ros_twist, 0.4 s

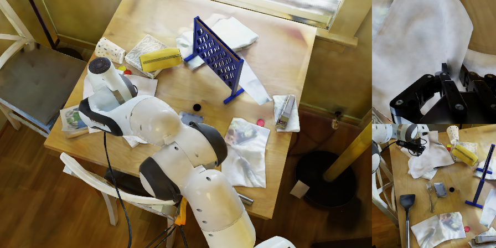R 610 427 71, 4 2 -100, -53 85 0, 19. Camera -84 164 1367, 45 0 -89, 0 -100 0

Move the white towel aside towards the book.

twist: {linear: {x: -0.027, y: 0.124, z: 0.078}, angular: {x: 0.10, y: -0.11, z: 0.19}}
gripper: {position: 0.000}
